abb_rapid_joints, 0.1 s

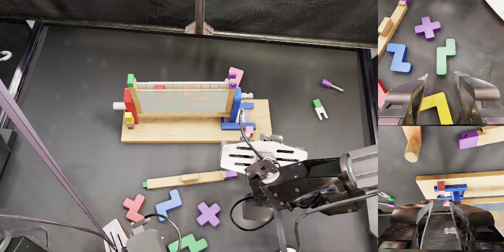R joints 8 10 36 -51 59 -51, 111 -140 77, 66 5 -75, -5 100 3, 26. L joints -31 25 23 59 38 -110, -120 17 31, 34 -54 -77, -86 -52 -1, 39. Camera -168 -42 699, 42 5 -90, 11 -99 -1
T_ROB_R: MoveAbsJ [7.6,10.3,35.7,-51.2,59.4,-51.2], vmax, fine, tool0;
T_ROB_R: g_MoveTo 25.5;
T_ROB_L: MoveAbsJ [-30.6,24.9,22.6,59.4,38.1,-109.8], vmax, fine, tool0;
T_ROB_L: g_MoveTo 39.1;

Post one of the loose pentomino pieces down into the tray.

T_ROB_R: g_MoveTo 25.4;
T_ROB_L: MoveAbsJ [-29.9,26.0,22.0,60.2,37.5,-110.1], vmax, fine, tool0;
T_ROB_L: g_MoveTo 39.7;
